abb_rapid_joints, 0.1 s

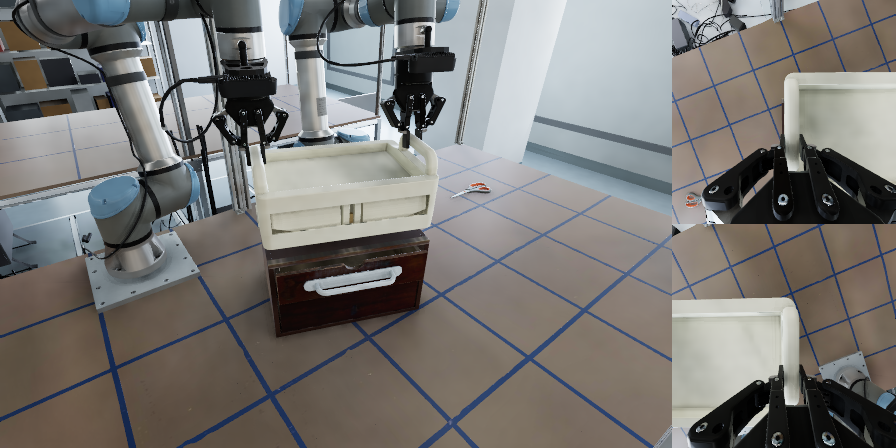R joints 107 -104 95 -83 -91 38, 347 -136 392, 0 0 -100, -36 -93 0, 23. L joints -98 -81 -95 -83 87 13, 458 167 394, 19 -7 -98, -36 -93 0, 23. Camera 981 -400 658, -69 49 -53, 58 82 0
T_ROB_R: MoveAbsJ [106.5,-104.0,95.4,-83.0,-90.6,37.9], vmax, fine, tool0;
T_ROB_R: g_MoveTo 23.1;
T_ROB_L: MoveAbsJ [-97.7,-81.0,-94.6,-82.6,87.3,12.7], vmax, fine, tool0;
T_ROB_L: g_MoveTo 22.8;

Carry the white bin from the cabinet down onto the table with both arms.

T_ROB_R: MoveAbsJ [104.7,-102.2,94.4,-83.9,-90.5,36.1], vmax, fine, tool0;
T_ROB_R: g_MoveTo 0.0;
T_ROB_L: MoveAbsJ [-98.3,-83.9,-92.4,-81.7,87.5,12.2], vmax, fine, tool0;
T_ROB_L: g_MoveTo 0.5;
